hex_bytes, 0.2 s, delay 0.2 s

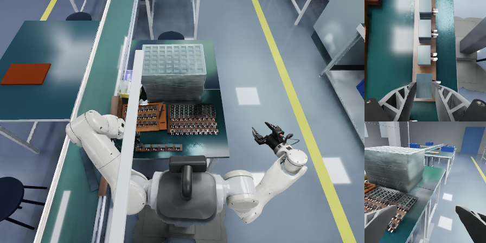R 431 920 505, -37 27 89, 92 -3 39, 82. L -257 1134 493, 34 94 0, 2 0 -100, 21. Camera 1204, 1 86 50, 100 -2 0

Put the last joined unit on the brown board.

8008008008008008000007E9800841800800800FFF
